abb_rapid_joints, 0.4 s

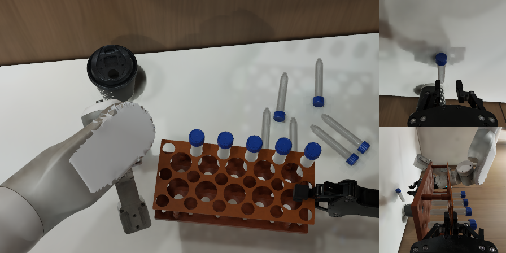R joints 35 65 -48 -90 -34 -57 -14, 437 -141 222, 24 97 0, -1 0 100, 4. L joints -102 13 128 -63 9 -21 -52, 606 129 66, 38 9 -92, -22 98 0, 25. Camera 208 35 970, 42 -4 -91, -10 -100 0
T_ROB_R: MoveAbsJ [35.2,64.7,-47.6,-90.2,-33.8,-57.0,-14.3], vmax, fine, tool0;
T_ROB_R: g_MoveTo 3.9;
T_ROB_L: MoveAbsJ [-101.7,12.9,128.1,-63.4,9.1,-21.3,-52.0], vmax, fine, tool0;
T_ROB_L: g_MoveTo 25.2;

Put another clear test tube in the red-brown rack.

T_ROB_R: g_MoveTo 0.0;
T_ROB_L: MoveAbsJ [-98.4,11.2,126.0,-59.0,10.9,-22.8,-52.2], vmax, fine, tool0;
T_ROB_L: g_MoveTo 26.4;
